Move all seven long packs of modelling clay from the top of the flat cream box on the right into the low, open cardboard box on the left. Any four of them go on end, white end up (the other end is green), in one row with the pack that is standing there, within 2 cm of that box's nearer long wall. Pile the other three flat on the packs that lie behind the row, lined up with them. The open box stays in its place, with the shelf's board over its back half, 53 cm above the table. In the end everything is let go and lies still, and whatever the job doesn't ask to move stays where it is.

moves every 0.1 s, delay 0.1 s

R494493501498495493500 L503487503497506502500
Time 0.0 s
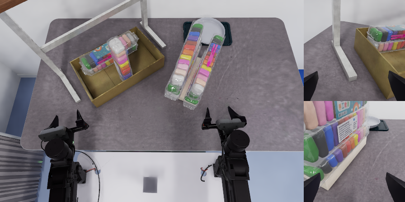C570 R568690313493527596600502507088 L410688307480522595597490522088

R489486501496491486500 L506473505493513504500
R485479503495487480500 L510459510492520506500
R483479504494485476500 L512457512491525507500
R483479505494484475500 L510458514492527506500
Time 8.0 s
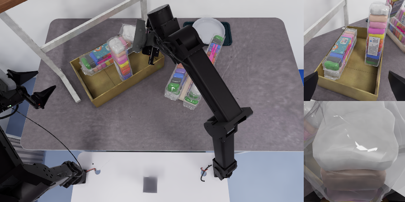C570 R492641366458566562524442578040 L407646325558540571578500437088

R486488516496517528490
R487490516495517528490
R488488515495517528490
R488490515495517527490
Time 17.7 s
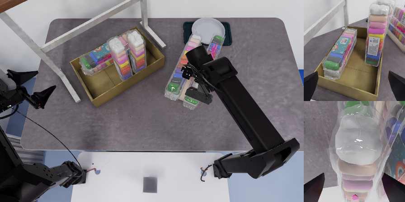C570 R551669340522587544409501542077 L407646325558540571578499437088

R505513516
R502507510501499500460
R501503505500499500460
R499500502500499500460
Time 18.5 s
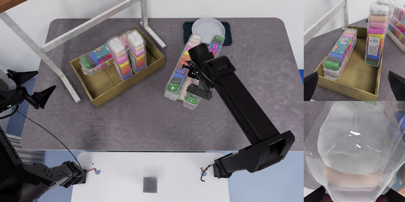C570 R552674345521587544408501540039 L407646325558540571578499437088

R500500501501500501461
hold
hold
hold
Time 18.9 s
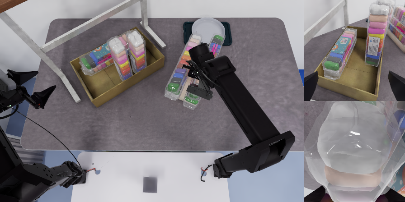C570 R552674345520587545408501540039 L407646325558540571578499437088

hold
R500485500501500499490
R500469500
R499450501506501499490
R498441502510503500490
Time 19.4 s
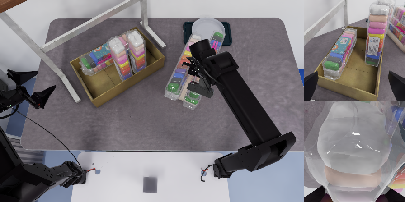C570 R551667345519587546408499540039 L407646325558540571578499437088

R490446506511508508490
R482453509511512516490
R476467512509514522490
R474474512507514525490
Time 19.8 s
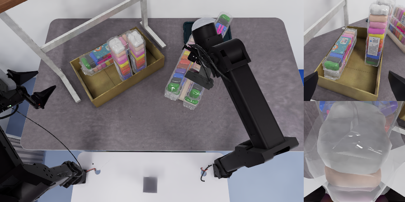C570 R545648348511583555413481546039 L407646325558540571578499437088

R473479514506514526490
R472481515506514527490
R471482516505513527490
R470481518505513528490
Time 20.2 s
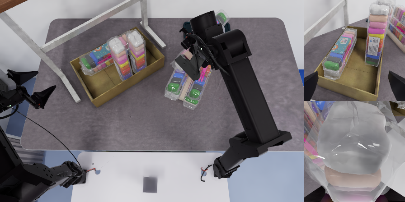C570 R534641353492580559435451558039 L407646325558540571578499437088

R470480520505514529490
R470480520504514529490
R470480521504514529490
R470481521503513529490
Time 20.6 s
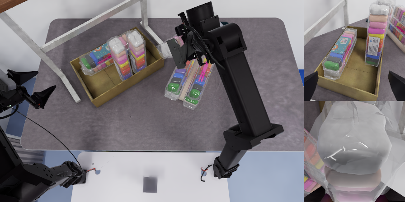C570 R524636359478575562461435565039 L407646325558540571578499437088

R471481522503513529490
R472481523502513530490
R473482523501514530490
R474482523500514530490
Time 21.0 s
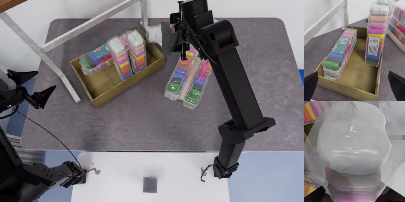C570 R514633366464566566495428569039 L407646325558540571578499437088

R477486522498514529490
R479489522497514529490
R483493521495514528490
R485495521495514528490
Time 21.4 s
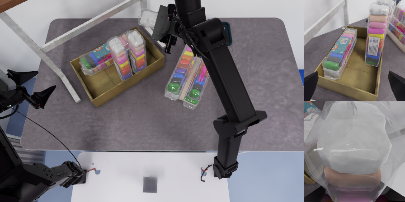C570 R507632373456558569530437572040 L407646325558540571578499437088

R488498520493515528490
R490499520492515527490
R492502519491515526490
R493503518491515526490
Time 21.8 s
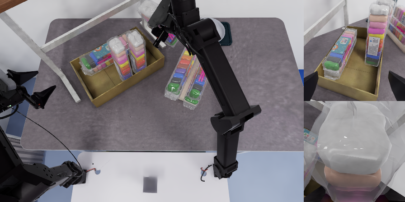C570 R503635379453554570559461571040 L407646325558540571578499437088

R493501516493514524490
R492501515493512523490
R493500513494510520490
R493499511495509518490
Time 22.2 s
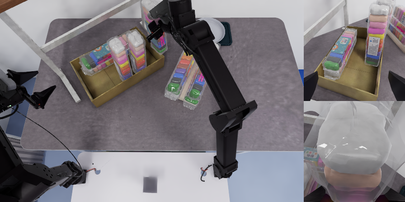C570 R500640384451552570577487563040 L407646325558540571578499437088

R496495508498506512490
R497492506501503507490
R498490504503501504490
R498490504504501503490
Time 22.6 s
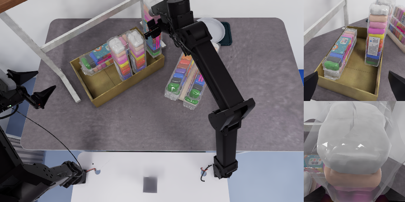C570 R499642385450551570581500558040 L407646325558540571578499437088

R498490504504501502490
R499490503504501502490
R499491502503501502490
R499494501
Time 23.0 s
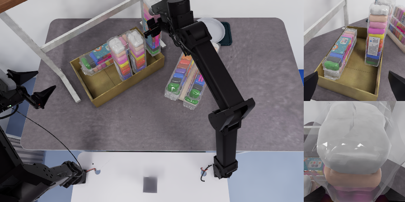C570 R499641386449549571582500558040 L407646325558540571578499437088

R500496500
R500497500
hold
hold
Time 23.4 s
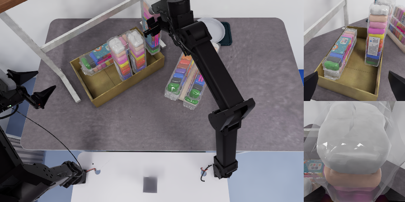C570 R499640386450548572582500557040 L407646325558540571578499437088

hold
R495515494
R491532488499500499490
R492544492498500498490
R493546498
R497540501500500499490
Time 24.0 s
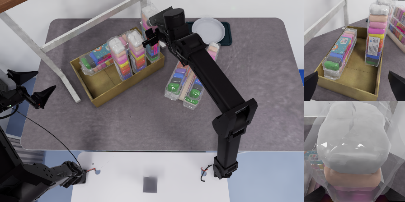C570 R497652383450551571582500558040 L407646325558540571578499437088

R502534502
R502526501
R502523500
R502517500
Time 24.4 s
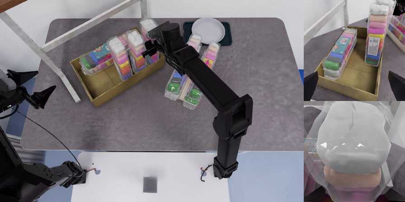C570 R496666382451551570582499557040 L407646325558540571578499437088

R502512501
R501507501
R502507501
R502506500
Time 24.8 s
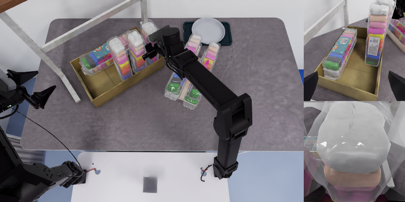C570 R496669382450549571582499557040 L407646325558540571578499437088

R502506500
R502507500
R502507500
R502506500
R502506500
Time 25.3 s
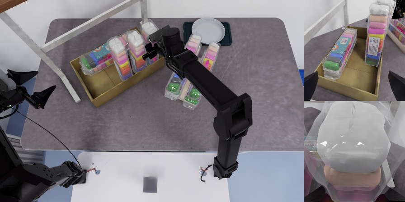C570 R496669382450549571582499558040 L407646325558540571578499437088

R501506499
R501505499
R501505499
R501505499
R501505499
R501504499
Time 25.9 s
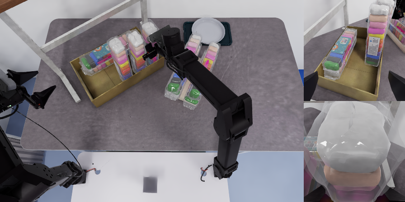C570 R497669382450549571582499558041 L407646325558540571578499437088

R501504499
R501504500
R501504500
R501504499
R501504499
R500504499
R500503499
R500503500
R500502500
hold
R500501500499500500515
R500502500499500500515
R500501500499500500513
R498490501502499502500
R497483502504499503500
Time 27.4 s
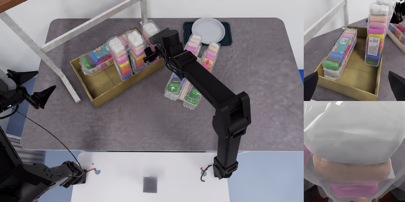C570 R498674382453555569582499557055 L407646325558540571578499437088

R497486502504499503500
R497490501503499503500
R509484485
R520477469
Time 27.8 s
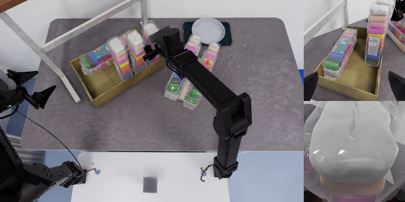C570 R498670381451551571582499558055 L407646325558540571578499437088

R530470458497504500500
R535472453494507499500
R534487462487515499500
R533498474482521499500
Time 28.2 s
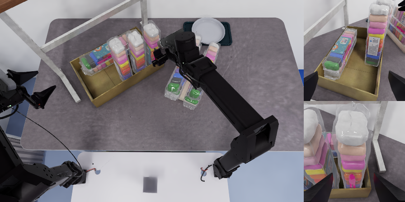C570 R508657367454552572585501553055 L407646325558540571578499437088

R528509483478525498507
R525511486478525499507
R523513489479526499511
R522517489479526498508
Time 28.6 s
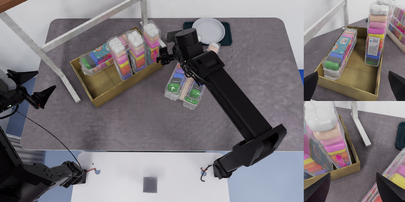C570 R518657362475569568596509526063 L407646325558540571578499437088

R521517489480527497511
R521517488481527497507
R522518487481528497506
R522518487481528497500
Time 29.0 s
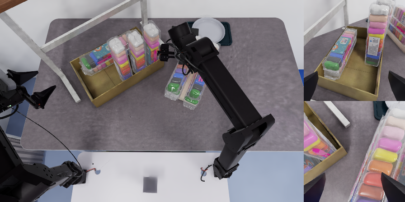C570 R524661360496583555599509492075 L407646325558540571578499437088

R521518487482527496500
R522518486484526496500
R516512488489517496500
R510506492495508497500
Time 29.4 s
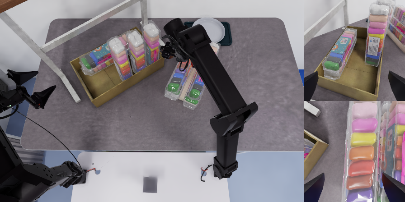C570 R530666357512592536592503462077 L407646325558540571578499437088

R505502496498503497500
R504502498499501497500
R504502498499501497500
R504503497499501497500
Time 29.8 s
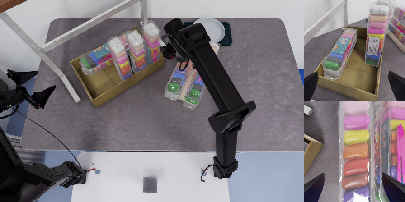C570 R531667356515593534591501458077 L407646325558540571578499437088

R503502498
R501501499
R501499499
hold
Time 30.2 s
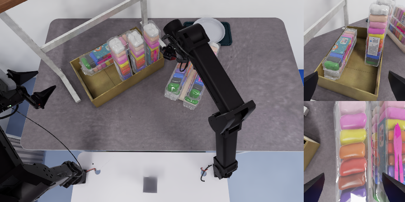C570 R532667356517593533591499458077 L407646325558540571578499437088

hold
R504510508500499501500
R507520516500499502500
R508523520500499503500
R506520519500498503500
